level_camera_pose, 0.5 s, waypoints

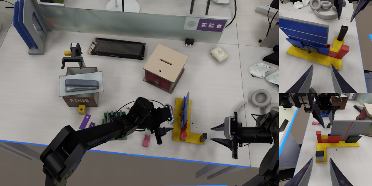R 277 870 255, -86 49 16, 19 1 98, 38. L 116 897 306, 82 55 13, 17 -2 -99, 40. Camera 953, -1 90 44, 100 1 0
R569717314414549516519501598038 L529724326582555513517498401040

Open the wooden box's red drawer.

R570712315429562534548509587032 L521722339569563536550495413045
